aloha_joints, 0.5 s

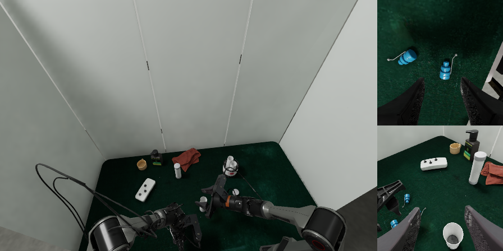R joints 38 85 -27 -45 -30 35, 238 -23 173, 42 77 -48, 85 -52 -10, 61. L joints -57 97 -44 -2 42 25, 128 93 67, -1 1 -100, -99 -17 1, 50. Camera -80 37 975, 70 -4 -71, -8 -100 -3
[-1.003, 1.685, -0.763, -0.034, 0.736, 0.442, 0.50, 0.670, 1.486, -0.469, -0.783, -0.515, 0.608, 0.61]

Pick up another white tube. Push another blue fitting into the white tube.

[-1.003, 1.685, -0.763, -0.034, 0.736, 0.442, 0.50, 0.580, 1.551, -0.445, -0.848, -0.607, 0.476, 0.62]
